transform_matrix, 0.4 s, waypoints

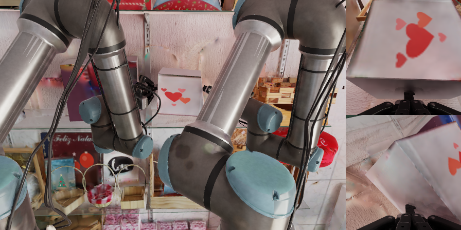R 572 -237 158, 87 48 6, -44 74 51, 0. L 599 -47 158, 74 -67 4, 6 1 -100, 1. Camera -338 -59 421, 92 -5 -38, -5 -100 1
right matrix: -0.204 -0.443 0.873 0.572 0.474 0.736 0.484 -0.237 -0.857 0.512 0.060 0.158; gripper: 0.000
left matrix: -0.672 0.065 0.738 0.599 -0.739 0.007 -0.674 -0.047 -0.049 -0.998 0.043 0.158; gripper: 0.001

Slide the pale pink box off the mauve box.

right matrix: -0.198 -0.434 0.879 0.584 0.476 0.741 0.473 -0.262 -0.857 0.512 0.060 0.141
left matrix: -0.686 0.065 0.724 0.616 -0.726 0.006 -0.688 -0.075 -0.049 -0.998 0.043 0.141; gripper: 0.000
